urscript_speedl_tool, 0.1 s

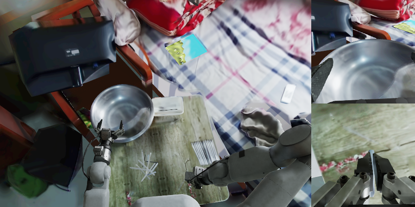R 180 1251 162, -25 97 4, 13 -1 99, 7. L -228 1108 451, 7 28 96, 100 -3 -6, 100. Camera 1336, 0 90 44, 100 0 0

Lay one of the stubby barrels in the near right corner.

speedl(in_tool([-0.145, -0.011, -0.019, -0.06, -0.02, 0.20]), a=5) # right
rq_move(255) # right
speedl(in_tool([0.000, 0.000, 0.000, 0.00, 0.00, 0.00]), a=5) # left
rq_move(0) # left
